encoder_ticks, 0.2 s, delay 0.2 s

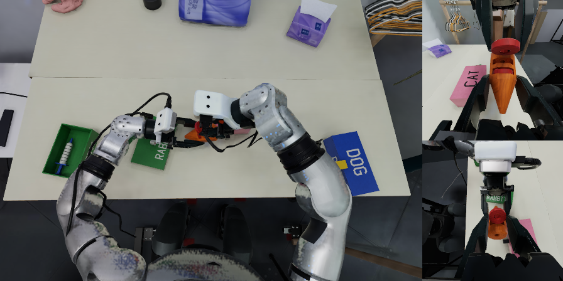R joints -99 -28 68 35 45 37 73, 317 68 192, -13 62 -78, 99 13 -6, 29. L joints -41 55 -38 20 -54 -4 -69, 314 77 137, 14 -97 -19, -99 -15 3, 40. Camera 146 34 691, 27 2 -96, 19 -98 3
920,1734,2821,2445,2555,2465,2874,29,1577,2672,1620,2274,1434,1999,1265,40

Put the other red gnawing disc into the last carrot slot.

965,1722,2809,2422,2566,2441,2844,0,1577,2672,1620,2274,1434,1999,1265,0
